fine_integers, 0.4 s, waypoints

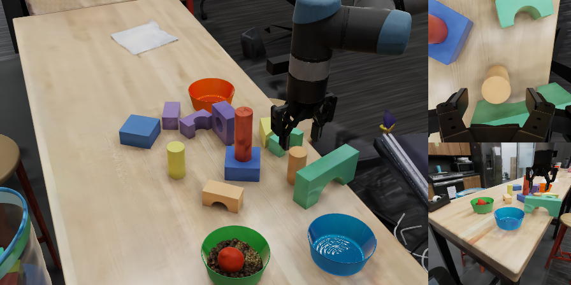R 410 -46 108, 0 0 -100, -97 -23 0, 64. Camera 740 744 729, -15 -79 -60, -98 19 0
41026,-4628,10784,-24627,19443,-26,6367

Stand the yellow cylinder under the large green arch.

55649,-1297,14388,-25194,18724,6,6394
